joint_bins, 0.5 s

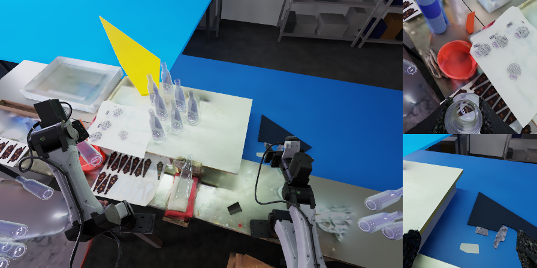R joints -4 32 29 -14 -7 -2, 277 -310 227, 95 5 -31, 5 -100 0, 94. L joints 30 67 99 -81 -7 -9, 207 459 358, 49 44 -75, 67 -75 -1, 27. Camera -180 -20 960, 57 4 -82, 5 -100 -1

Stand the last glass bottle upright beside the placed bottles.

171 125 129 127 124 128 254 70 126 126 129 131 132 0
